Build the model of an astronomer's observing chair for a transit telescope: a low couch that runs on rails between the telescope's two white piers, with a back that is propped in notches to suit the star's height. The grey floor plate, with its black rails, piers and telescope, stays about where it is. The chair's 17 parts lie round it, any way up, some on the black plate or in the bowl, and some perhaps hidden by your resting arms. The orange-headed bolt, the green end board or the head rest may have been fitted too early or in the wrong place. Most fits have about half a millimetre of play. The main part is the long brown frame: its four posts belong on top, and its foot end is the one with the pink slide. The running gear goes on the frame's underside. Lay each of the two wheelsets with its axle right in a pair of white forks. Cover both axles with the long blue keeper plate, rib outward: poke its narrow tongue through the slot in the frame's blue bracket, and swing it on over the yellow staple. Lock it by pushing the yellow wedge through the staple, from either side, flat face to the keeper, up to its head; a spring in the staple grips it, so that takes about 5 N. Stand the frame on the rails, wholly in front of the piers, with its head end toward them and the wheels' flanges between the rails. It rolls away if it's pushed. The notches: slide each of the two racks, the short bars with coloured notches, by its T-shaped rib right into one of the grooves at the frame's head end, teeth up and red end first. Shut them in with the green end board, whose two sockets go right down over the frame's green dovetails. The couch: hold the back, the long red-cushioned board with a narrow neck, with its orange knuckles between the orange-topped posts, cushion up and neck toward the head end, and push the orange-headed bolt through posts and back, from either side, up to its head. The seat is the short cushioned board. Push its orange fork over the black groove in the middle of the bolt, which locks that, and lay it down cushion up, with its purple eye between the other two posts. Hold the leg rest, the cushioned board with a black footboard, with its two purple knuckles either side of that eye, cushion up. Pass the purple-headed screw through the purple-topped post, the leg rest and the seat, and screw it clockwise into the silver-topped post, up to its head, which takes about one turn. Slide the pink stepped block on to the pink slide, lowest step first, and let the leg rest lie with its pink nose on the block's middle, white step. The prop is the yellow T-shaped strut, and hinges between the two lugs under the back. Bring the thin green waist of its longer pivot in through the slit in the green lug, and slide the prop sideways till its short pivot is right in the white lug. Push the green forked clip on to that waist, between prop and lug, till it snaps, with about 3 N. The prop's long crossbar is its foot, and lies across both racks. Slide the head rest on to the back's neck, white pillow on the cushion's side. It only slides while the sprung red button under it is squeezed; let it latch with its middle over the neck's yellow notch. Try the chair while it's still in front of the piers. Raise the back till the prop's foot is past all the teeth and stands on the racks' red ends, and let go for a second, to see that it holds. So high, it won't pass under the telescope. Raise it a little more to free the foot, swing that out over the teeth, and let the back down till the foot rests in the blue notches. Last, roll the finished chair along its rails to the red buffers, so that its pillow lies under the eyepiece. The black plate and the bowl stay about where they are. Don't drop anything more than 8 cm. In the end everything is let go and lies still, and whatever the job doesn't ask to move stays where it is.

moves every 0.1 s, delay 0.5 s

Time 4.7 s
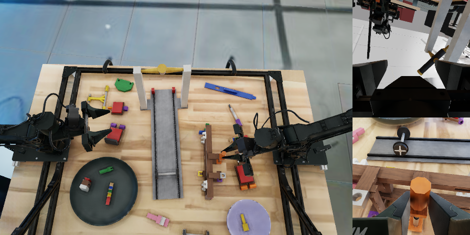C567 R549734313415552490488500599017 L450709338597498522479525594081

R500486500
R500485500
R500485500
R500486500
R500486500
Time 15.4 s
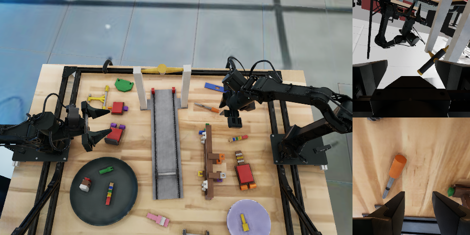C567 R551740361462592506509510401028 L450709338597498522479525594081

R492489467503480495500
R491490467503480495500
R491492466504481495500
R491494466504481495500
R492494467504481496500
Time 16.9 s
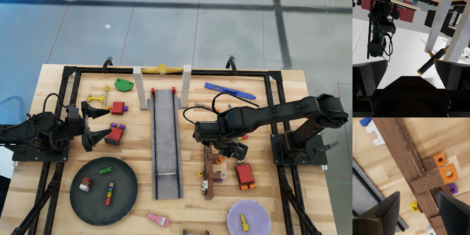C567 R538730316488599495590508458038 L450709338597498522479525594081

R498503493502489498500
R498502495502491498500
R498503497502492498500
R499504497501492498500
R499504498501492498500
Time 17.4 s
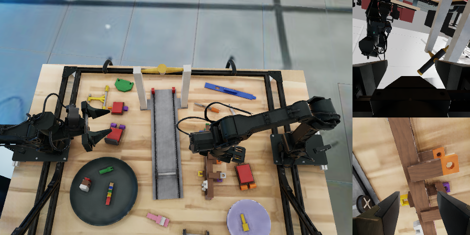C567 R537732310494600497597505476038 L450709338597498522479525594081

R499504498502492498500
R499502498501493499500
R500501499500496499500
hold
hold
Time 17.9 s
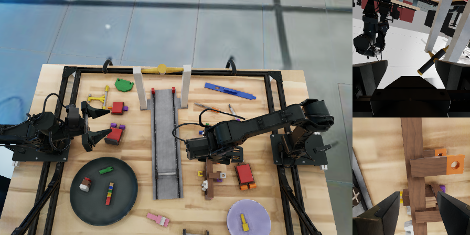C567 R537734309499600498600501490038 L450709338597498522479525594081

hold
hold
hold
hold
R499508499
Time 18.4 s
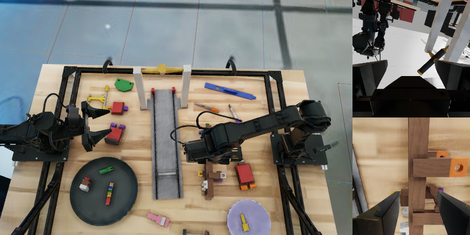C567 R537734308500600500600500497038 L450709338597498522479525594081

R499513499
R500515500
R500508500
R500507499
R501507499
R501507500
R501506500
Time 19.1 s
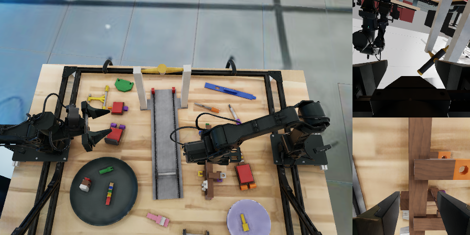C567 R536738308500600500600500497038 L450709338597498522479525594081

R500506500
R500506501
R500506500
R501504500
R500502500501500500461
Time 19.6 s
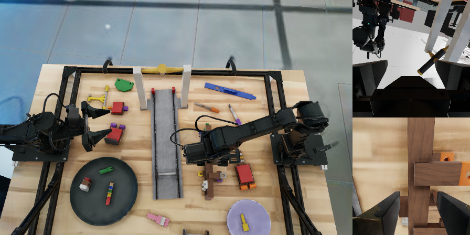C567 R536741308500600499600500497038 L450709338597498522479525594081

R501501500501500500461
R500500500500500501475
R500500500500500500479
R501500501500501500479
R500500500500500500479
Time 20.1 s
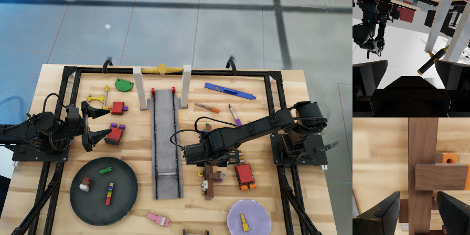C567 R536743308501600500600499497025 L450709338597498522479525594081

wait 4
R500495500 L506500498501501501500
R500490500 L511501496501502503500
R499487500500500501490 L514500495501502503500
R500487500 L513499495501503503500
R497488501500501505490 L513496496501503502495
R494488501500501508490 L514496496501502502495
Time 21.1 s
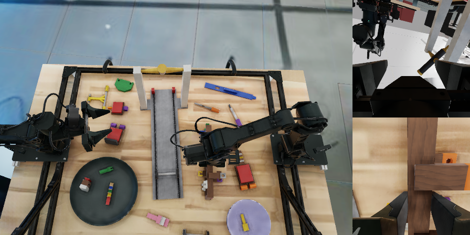C567 R536743308500600500600500497022 L450710338598500522479525594081

R493488501500500509490 L514496495502502501500
R495490501500500508490 L513496495502502501500
R494490502499500510490 L513497495501503502493
R493489503499500511490 L515497494501503502493
R492488502500500511490 L515496495501503502495
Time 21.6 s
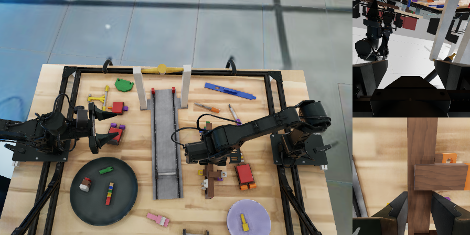C567 R535737308495600500600505496022 L457711335598506517482522596077

R492489502500500510490 L514496495501502502500
R492490501500500510490 L514497496501502502492
R492488501499500511490 L515496494501503501493
R493487503499501511490 L515497496502503502500
R493489502500501510490 L514496495501503502500
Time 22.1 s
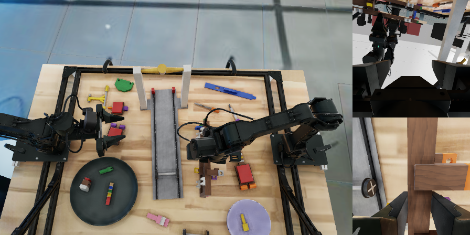C567 R532732309478598499598522496022 L463712332599510513485519597069

R492489502500501511490 L514496495501502502492
R492489502500500511490 L515496495501502502492
R492487502499500511490 L516496495501503502495
R493489502500500510490 L514497496501503502500
R493489502500500511490 L514497495501503502493
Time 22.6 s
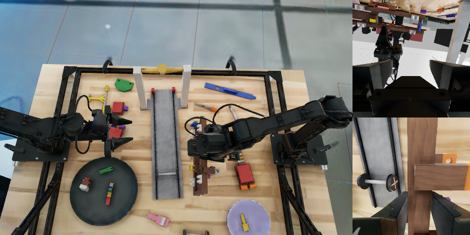C567 R528727310462592499592538495022 L469714330598516509489516598063

R492488502500500511490 L515497495501503502493
R492486502499500512490 L516496495501503501495
R493489502499501510490 L514496495501503501500
R493488501500501510490 L514497495501502502492
R493488501500500511490 L515496495501503502493
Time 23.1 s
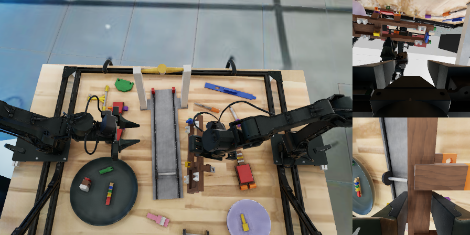C567 R524722311446584499584554495022 L476714327597522505492514599052

R492487502500500512490 L516497495501503502495
R493488502499500510490 L514497496501502501500
R494489502499500509490 L513496495501502501500
R495490501500500509490 L512496496501502501500
R495491501500500508490 L512495496501502501500
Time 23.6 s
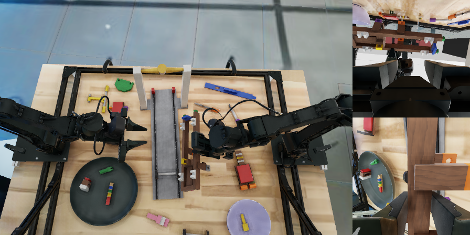C567 R521716311431573499573568494022 L482715325596527501496512599041

R495491502500501507490 L510496496501502501500
R496492501500500506490 L509496497
R496493501500500506490 L509496497500502500500
R497494501500500505490 L508494498
R498494501499500504490 L507496498501502500500
